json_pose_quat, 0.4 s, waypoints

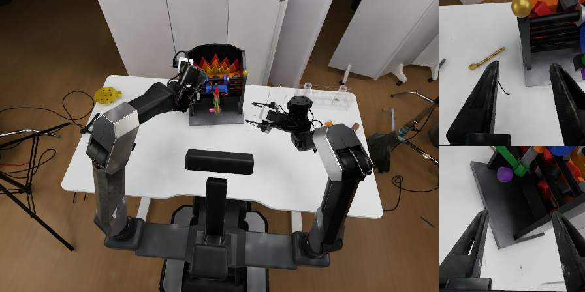R 401 -94 181, 46 84 -28, 80 -26 54, 58. L 428 146 255, 79 12 -60, 5 -99 -13, 46. Camera -163 -15 902, 50 3 -87, 8 -100 1
{"right": {"position": [0.401, -0.094, 0.181], "rotation": [0.140, -0.540, -0.591, -0.583], "gripper": 0.058}, "left": {"position": [0.428, 0.146, 0.255], "rotation": [0.069, -0.895, 0.008, -0.440], "gripper": 0.046}}

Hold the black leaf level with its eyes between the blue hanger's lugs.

{"right": {"rotation": [0.139, -0.540, -0.591, -0.583]}, "left": {"position": [0.446, 0.209, 0.250], "rotation": [0.059, -0.912, 0.017, -0.405], "gripper": 0.055}}
